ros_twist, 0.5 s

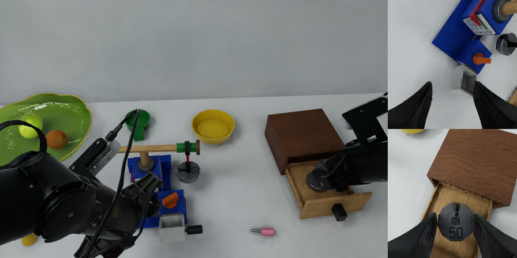R 349 -215 72, 52 26 -81, 44 -90 0, 44. L 246 112 93, 34 -22 -91, 61 -69 39, 49. Camera 8 25 540, 69 0 -72, -3 -100 -3

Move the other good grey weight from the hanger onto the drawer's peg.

right_twist: {linear: {x: 0.004, y: -0.001, z: -0.007}, angular: {x: 0.00, y: 0.00, z: 0.00}}
right_gripper: {position: 0.039}
left_twist: {linear: {x: 0.000, y: 0.000, z: 0.000}, angular: {x: 0.00, y: 0.00, z: 0.00}}
left_gripper: {position: 0.050}
